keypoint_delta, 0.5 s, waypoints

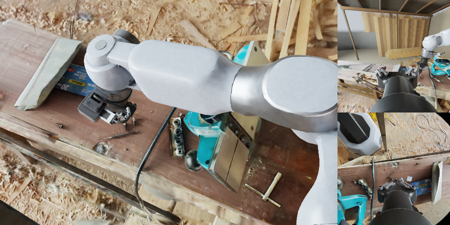R -129 889 424, -11 99 10, -86 -14 49, 5. L -383 683 263, 16 25 95, 99 0 -17, 90. Camera 941, 0 90 44, 100 0 0

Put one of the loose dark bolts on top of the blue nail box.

R438524595405461572417445558
